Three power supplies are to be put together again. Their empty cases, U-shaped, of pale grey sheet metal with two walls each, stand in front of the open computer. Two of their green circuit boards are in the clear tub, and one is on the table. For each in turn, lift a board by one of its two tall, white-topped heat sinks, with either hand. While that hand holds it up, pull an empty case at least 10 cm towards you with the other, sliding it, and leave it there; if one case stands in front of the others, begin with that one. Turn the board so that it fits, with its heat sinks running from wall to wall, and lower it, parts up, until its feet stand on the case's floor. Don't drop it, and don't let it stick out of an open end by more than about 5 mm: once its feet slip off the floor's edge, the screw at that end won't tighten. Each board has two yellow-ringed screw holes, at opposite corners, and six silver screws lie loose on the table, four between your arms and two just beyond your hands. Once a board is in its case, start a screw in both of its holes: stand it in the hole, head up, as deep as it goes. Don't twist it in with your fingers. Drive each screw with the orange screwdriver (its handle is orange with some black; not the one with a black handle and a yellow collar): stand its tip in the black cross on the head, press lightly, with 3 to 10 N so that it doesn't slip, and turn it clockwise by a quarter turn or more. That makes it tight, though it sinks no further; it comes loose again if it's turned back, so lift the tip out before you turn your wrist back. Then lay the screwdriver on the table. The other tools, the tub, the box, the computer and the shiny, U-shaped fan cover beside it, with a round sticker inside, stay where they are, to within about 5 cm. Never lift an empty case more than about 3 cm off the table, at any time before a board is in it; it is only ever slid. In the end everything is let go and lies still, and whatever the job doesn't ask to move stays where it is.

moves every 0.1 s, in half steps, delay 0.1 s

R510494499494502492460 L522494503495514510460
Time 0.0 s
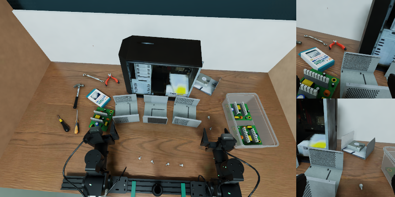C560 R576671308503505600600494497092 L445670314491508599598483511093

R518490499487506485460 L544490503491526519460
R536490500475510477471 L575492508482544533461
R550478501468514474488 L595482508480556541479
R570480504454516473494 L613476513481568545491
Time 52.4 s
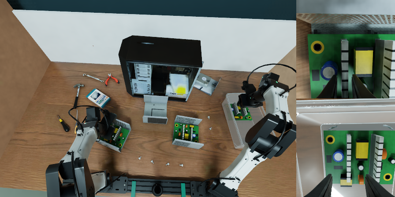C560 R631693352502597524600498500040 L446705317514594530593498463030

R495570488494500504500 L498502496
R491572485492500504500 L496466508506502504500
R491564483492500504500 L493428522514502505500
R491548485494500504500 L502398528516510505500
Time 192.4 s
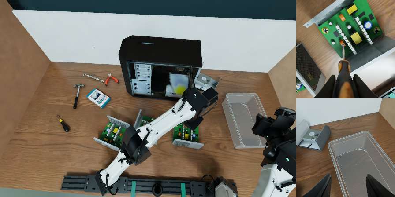C560 R618647313527546584594505467038 L543671316509599507584496445020

L483476543491346481490
L487474547493348478490
L489478549495352480490
L491490543493368482490
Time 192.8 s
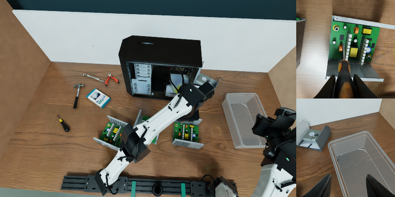C560 R618647313527546584594505467038 L540669321509599510598489515020

L496496538495384482490
L498522526491418488490
L495546518488446495490
L491556515488470499490
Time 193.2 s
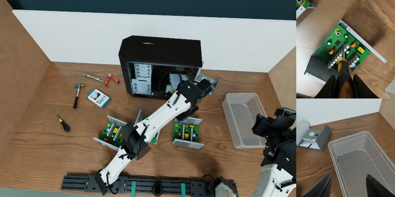C560 R618647313527546584594505467038 L539672325508599511582487556020

L487546511490484497490
L492518508494490494490
L492492504498494494490
L498476504502494492490
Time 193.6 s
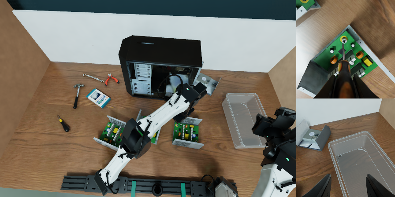C560 R618647313527546584594505467038 L538681326505600506579492561020

L500476504502494492490
L500476504502494492490
L500476504502496492490
L500476504502496492490
L500478504502498494490
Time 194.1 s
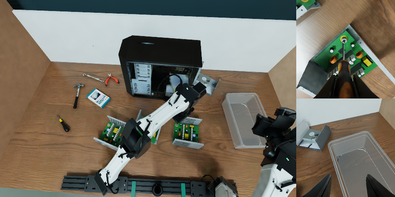C560 R618647313527546584594505467038 L538681326506600505578492562020

L500480502502498494490
L502484502
L502488502
L502494502
